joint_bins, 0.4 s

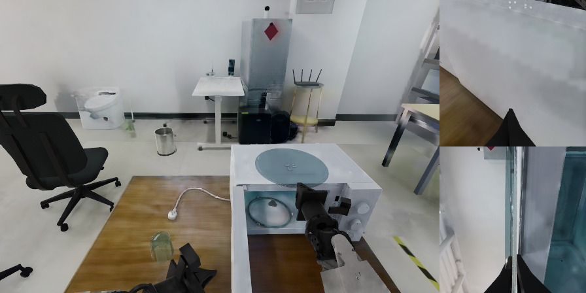R joints -6 -10 9 112 -96 12 -27, 675 -194 261, 100 -1 -1, -1 0 -100, 4. L joints 56 71 -90 -130 63 2 -9, 451 77 184, 56 -76 -34, -80 -59 -1, 0. Torso joints -372. Base. Camera 148 60 692, 88 -1 -48, -1 -100 0

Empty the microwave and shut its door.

129 128 128 127 127 127 132 113 128 128 128 128 128 128 128 0 128 128 128 128
